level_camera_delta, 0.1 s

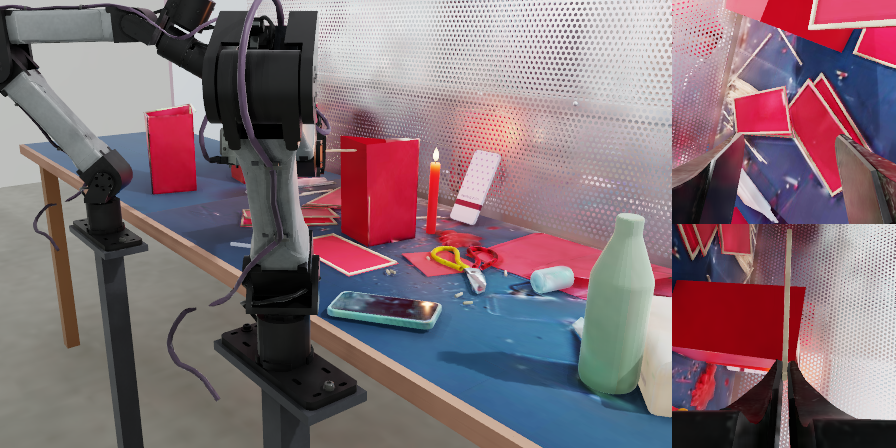R -39 201 1036, -10 17 98, 3 -98 17, 4. L -143 146 1198, 87 49 -1, -38 65 -66, 62. Camera 399, 0 30 95, 100 0 0

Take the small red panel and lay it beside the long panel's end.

R524469465517496497497 L512482485513513483499
